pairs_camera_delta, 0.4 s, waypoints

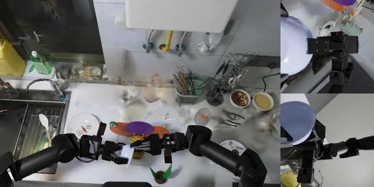R -29 240 1056, -99 12 6, -13 -94 -31, 4. L -49 280 1071, 98 21 6, -1 32 -95, 95. Camera 1252, 2 -45 -89

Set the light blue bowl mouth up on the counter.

R: position x=+0 y=-2 z=-1 rotation rx=+0.0 ry=-0.2 rz=+0.7 grip=-4 | L: position x=+0 y=+0 z=+0 rotation rx=+0.0 ry=-0.1 rz=+0.1 grip=-36
